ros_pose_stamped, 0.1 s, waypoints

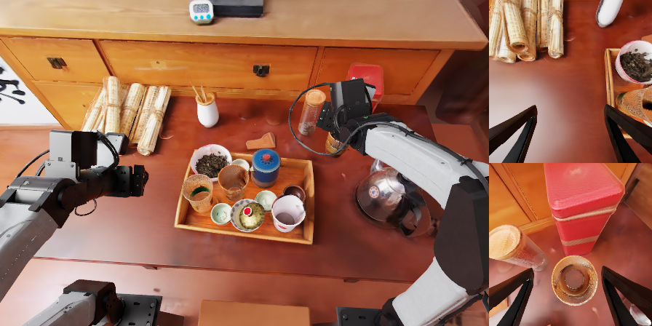R 481 -242 154, 72 -26 -64, -36 -93 -2, 88. L 279 302 156, 60 -2 -80, -3 -100 0, 88. Camera -17 -1 709, 53 4 -85, 5 -100 -1
right_pose: {position: {x: 0.4813, y: -0.2422, z: 0.1539}, orientation: {x: 0.889, y: -0.170, z: 0.420, w: 0.067}}
right_gripper: {position: 0.0881}
left_pose: {position: {x: 0.2790, y: 0.3017, z: 0.1563}, orientation: {x: 0.949, y: -0.013, z: 0.315, w: 0.006}}
left_gripper: {position: 0.0879}

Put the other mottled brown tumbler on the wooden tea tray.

right_pose: {position: {x: 0.4840, y: -0.2510, z: 0.1380}, orientation: {x: 0.887, y: -0.182, z: 0.416, w: 0.083}}
right_gripper: {position: 0.0877}
left_pose: {position: {x: 0.2794, y: 0.3017, z: 0.1561}, orientation: {x: 0.949, y: -0.020, z: 0.316, w: 0.008}}
left_gripper: {position: 0.0885}
